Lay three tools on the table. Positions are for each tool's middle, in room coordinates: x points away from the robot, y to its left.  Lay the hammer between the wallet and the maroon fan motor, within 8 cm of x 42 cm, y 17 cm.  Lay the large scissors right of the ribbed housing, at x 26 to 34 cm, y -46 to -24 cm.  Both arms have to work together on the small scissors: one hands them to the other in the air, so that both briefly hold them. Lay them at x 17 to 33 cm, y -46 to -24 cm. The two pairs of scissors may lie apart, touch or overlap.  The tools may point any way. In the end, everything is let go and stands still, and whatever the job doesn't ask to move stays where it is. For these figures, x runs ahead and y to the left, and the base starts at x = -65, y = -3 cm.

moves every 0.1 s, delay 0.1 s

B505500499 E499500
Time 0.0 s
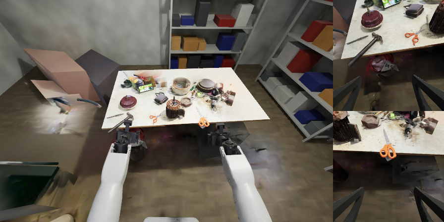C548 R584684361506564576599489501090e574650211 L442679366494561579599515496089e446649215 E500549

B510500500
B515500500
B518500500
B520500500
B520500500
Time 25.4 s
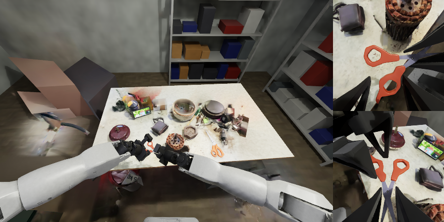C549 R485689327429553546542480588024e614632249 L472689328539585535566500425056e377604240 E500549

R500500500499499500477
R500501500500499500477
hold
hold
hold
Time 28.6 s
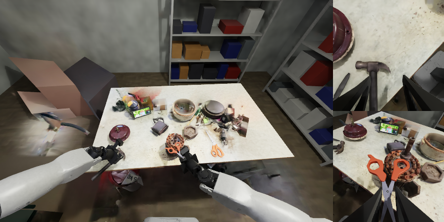C549 R524685322457552574583491555024e632631220 L425709330531588537575501434056e370597232 E500549

R536508503497512502490 L471525499498498501500
R535508503497511502490 L477521497
R536508503498511502490e504499482 L483515500499499501500
R537508504498512501490e503499482 L486511501
R535512501497512501490 L494507500
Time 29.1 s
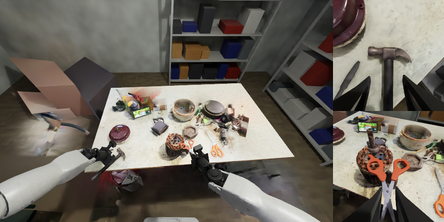C549 R542686326471552580593495536024e636629214 L412718331529589536577501436056e372600231 E500549

R533514501497511502490 L499504499
R534510505498511502490
R533515508499509501490
R528522508499507501490
R523523507498505501490
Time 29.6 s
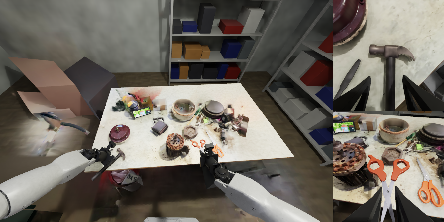C549 R558691330485554583598499519024e637628210 L411719331529589536577501436056e373601232 E500549

R516527508499503501490
R511530511e486511500
R509533511e483513502
R509533512
R508533512
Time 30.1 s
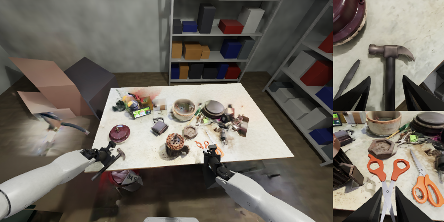C549 R567706334488555583599500515024e633631210 L411719331529589536577501436056e373601232 E500549

R509532514
R507528516
R507525514
R505521511
R502517508
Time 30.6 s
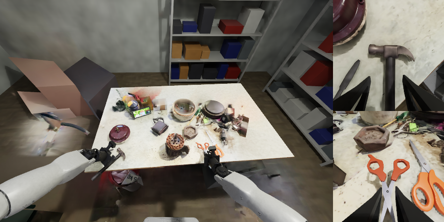C549 R572721340488555583599500514024e626636214 L411719331529589536577501436056e373601232 E500549

R500510506
R499508505
R500508505
R500508504
R499507503
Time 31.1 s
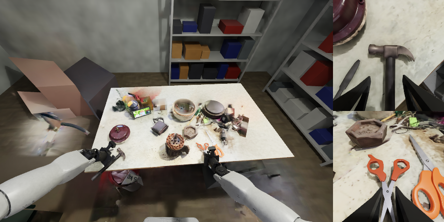C549 R574727342488555583599500514024e623637217 L411719331529589536577501436056e373601232 E500549

R499506503e492505500
R498506503
R498506501
R497507499
R497505499
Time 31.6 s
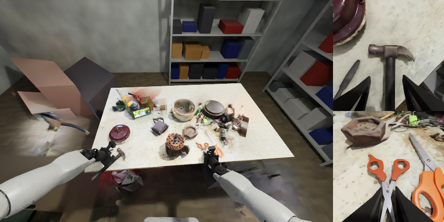C549 R575729344488554583599500514024e620639218 L411719331529589536577501436056e373601232 E500549

R498504498
R498504498
R498504498
R497504498
R498504498
R498504498
R498504498
R498504498498500500519 L502503500
R498504498498500500520 L505507499
R498504498499499499518 L506509498
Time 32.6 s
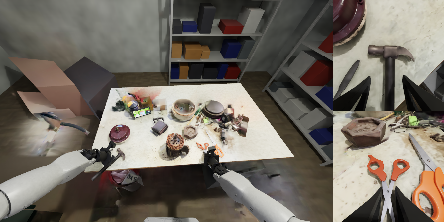C549 R575729344489554584599499513032e620639217 L412720331529589536577501436056e373601232 E500549

R494504497 L506510498
R494495493 L502514500
R494486490 L500518501
R495476488 L500516500
R502477485 L501511499
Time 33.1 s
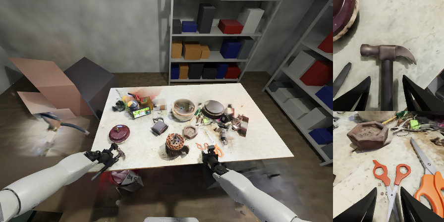C549 R572724343488554583599500515042e622638217 L413726331529589536577501436056e376605233 E500549

R504481486 L501507500
R502487489 L499504502
R500490490 L499502501
R500491490
R500492491
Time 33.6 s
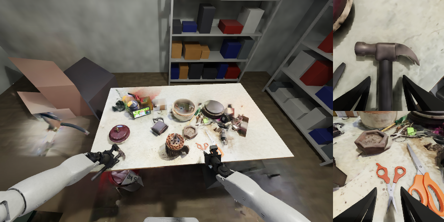C549 R573716339488554583599499515042e629634212 L413729330529589536577501436056e377607234 E500549

R501495492
R501496493
R500495493
R500495493e502499492
R500495493e502499492
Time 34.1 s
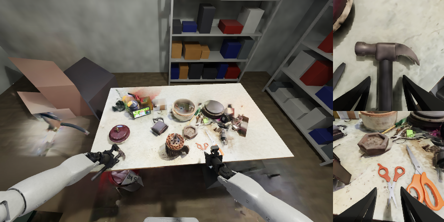C549 R573712337488554583599499515042e631633210 L413729330529589536577501436056e377607234 E500549

R499499493
R497502494
R500503496
R500502497
R500502497
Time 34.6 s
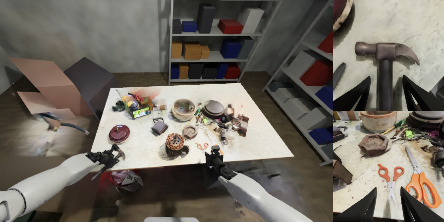C549 R574711336488554583599500515042e631632209 L413729330529589536577501436056e377607234 E500549

R499501498
hold
hold
L500500500500500500460
L500500500500500500460
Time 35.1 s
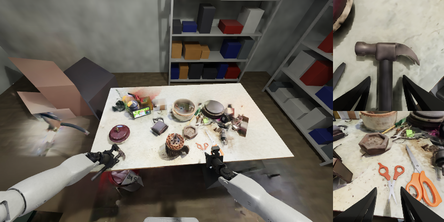C549 R574711335488555583599499515042e632632208 L413729330529589536577501436049e377607234 E500549

L500500500500500500460
L501500500500501500478
L500501499500500500480
L501501499500500500480
L501501499500500500480
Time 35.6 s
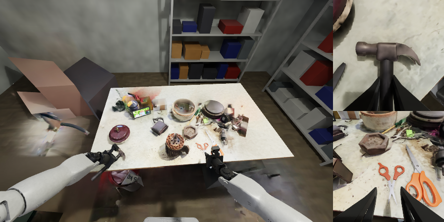C549 R573711335488555583599499515042e632632208 L413729331529589536577501436021e377607233 E500549

L501494500
L500488500
L501474501
L498463503
L496468510
L494481513503499500490
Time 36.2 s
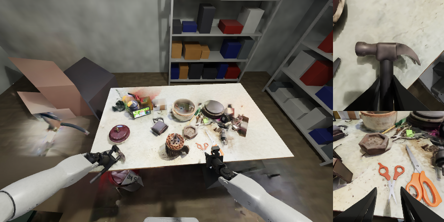C549 R573711335488555583599499515042e632632208 L415723326530590532576499435021e374603231 E500549

L497491511
L501494508
L502493508
L502493508
L500493507
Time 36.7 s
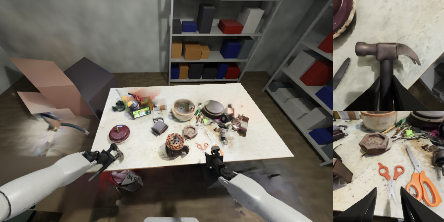C549 R573711335488555583599499515042e632632208 L414721328528590534576500435021e373601231 E500549

L499495507
L499497504
L499499502
hold
hold
